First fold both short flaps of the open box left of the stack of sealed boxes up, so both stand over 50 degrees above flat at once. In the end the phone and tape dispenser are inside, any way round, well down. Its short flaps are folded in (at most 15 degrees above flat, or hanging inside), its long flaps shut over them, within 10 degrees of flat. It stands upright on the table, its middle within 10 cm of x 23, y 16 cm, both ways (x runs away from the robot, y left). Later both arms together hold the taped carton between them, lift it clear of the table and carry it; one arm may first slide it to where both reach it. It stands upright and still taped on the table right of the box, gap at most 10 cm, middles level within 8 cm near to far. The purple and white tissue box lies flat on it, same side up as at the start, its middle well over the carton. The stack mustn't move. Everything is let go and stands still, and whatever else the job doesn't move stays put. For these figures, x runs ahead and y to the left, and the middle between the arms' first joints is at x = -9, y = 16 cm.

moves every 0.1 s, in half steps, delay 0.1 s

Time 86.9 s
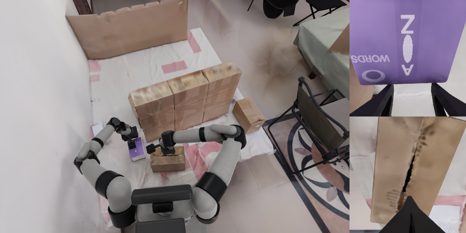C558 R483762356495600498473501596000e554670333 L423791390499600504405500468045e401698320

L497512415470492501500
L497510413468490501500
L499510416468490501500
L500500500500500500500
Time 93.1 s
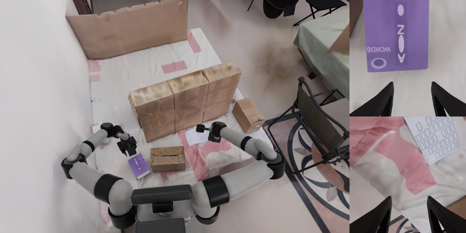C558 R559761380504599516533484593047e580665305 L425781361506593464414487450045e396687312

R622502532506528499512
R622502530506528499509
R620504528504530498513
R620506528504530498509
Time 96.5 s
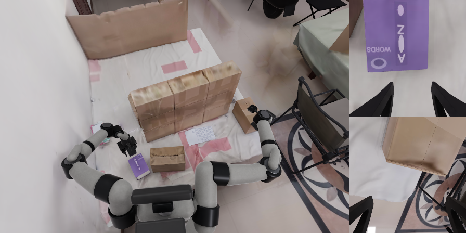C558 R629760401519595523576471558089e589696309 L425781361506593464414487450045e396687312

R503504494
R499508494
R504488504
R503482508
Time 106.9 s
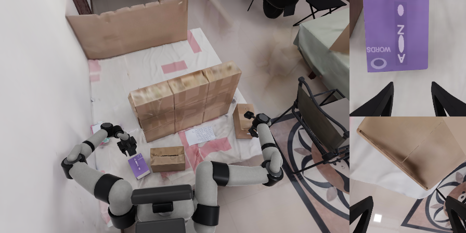C558 R622768392508599508574489567089e591697306 L425781361506593464414487450045e396687312

hold
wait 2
R503500494
R505502490
R507516493
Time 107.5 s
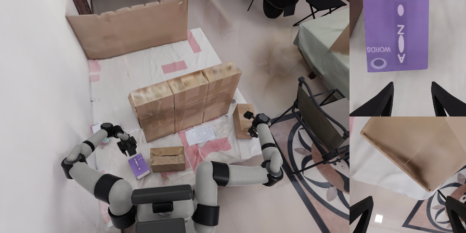C558 R621769391506600507574491567089e591697306 L425781361506593464414487450045e396687312

R508530497
R506538503
R502542502
R490528501
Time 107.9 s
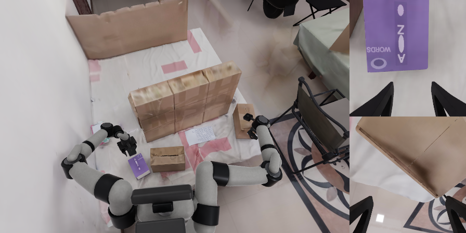C558 R621775390506600506574491566089e591699306 L425781361506593464414487450045e396687312

R482514500
R466506493502496500500
R453508486502494502500
R449512482500492500500
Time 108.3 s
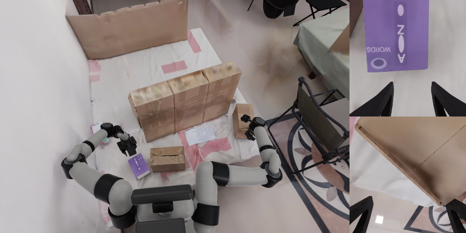C558 R616775390506599509573490567089e591699305 L425781361506593464414487450045e396687312

R449514482498494498500
R445518481498492500500
R443520483498492502500
R441520485496492504500
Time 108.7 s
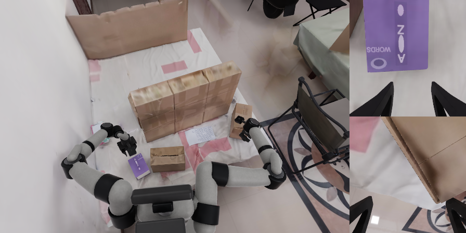C558 R608775388509599510571487569090e592696303 L425781361506593464414487450045e396687312

R437520487496490504500
R431518490498488504500
R428518494499488506500
R432516498500488504500
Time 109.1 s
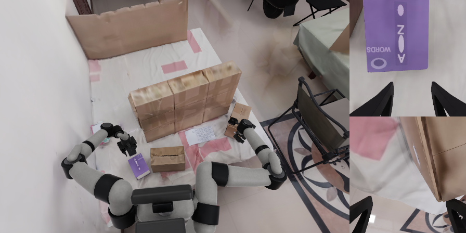C558 R598776388509599510567487573090e592695303 L425781361506593464414487450045e396687312

R434516502500488504500
R448514502499490506500
R464514497497494506500
R487510491496496504500
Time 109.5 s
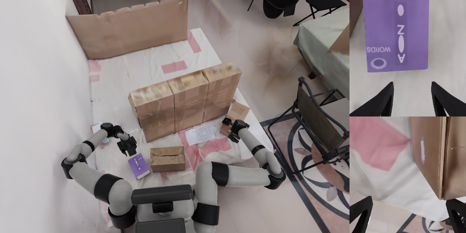C558 R592776389509599512564485576090e592696303 L425781361506593464414487450045e396687312

R495506488
R495482486
R497462488
R502444496
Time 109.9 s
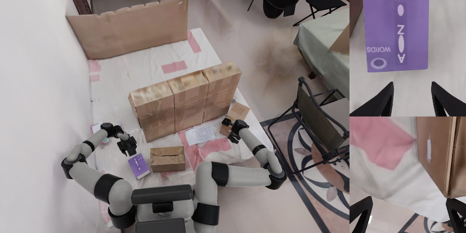C558 R590774386506599508563490577090e592693303 L425781361506593464414487450045e396687312

R508434503
R476460528502480496500
R444492549500462496500
R413514561500452502500
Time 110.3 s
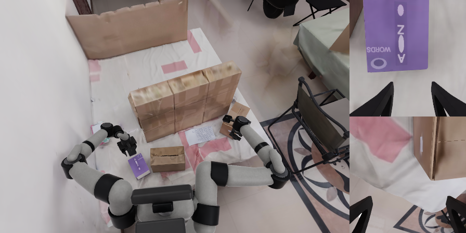C558 R590765389509599510556487582090e592690303 L425781361506593464414487450045e396687312

R409518556498450504500
R420508563500452500500
R424504566500454498500
R448500540500474500500
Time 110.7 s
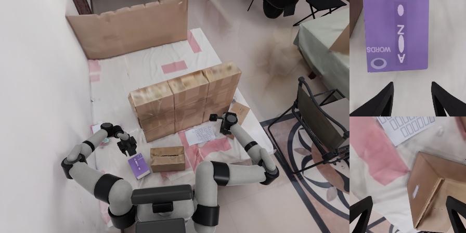C558 R571769402505599510521489597090e588702310 L425781361506593464414487450045e396687312

R481496516502492502500
R504496502
R504500500
R506498503
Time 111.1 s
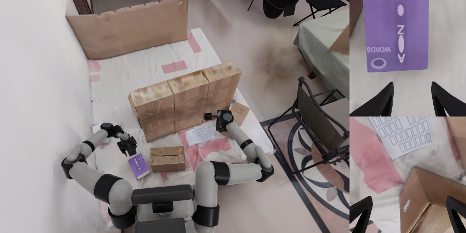C558 R568769404503599510517489598090e586704312 L425781361506593464414487450045e396687312

R506498503
R504500502
R504500500
hold
